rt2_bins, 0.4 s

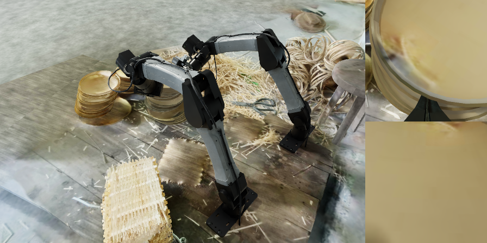R 485 8 156, 11 86 -49, 99 -13 0, 97. L 477 135 192, 31 -56 -77, -87 -49 1, 0. Camera -166 633 792, 51 -52 -69, -71 -70 0

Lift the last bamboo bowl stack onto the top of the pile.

0 129 108 139 128 125 129 0 135 146 120 129 135 129 255
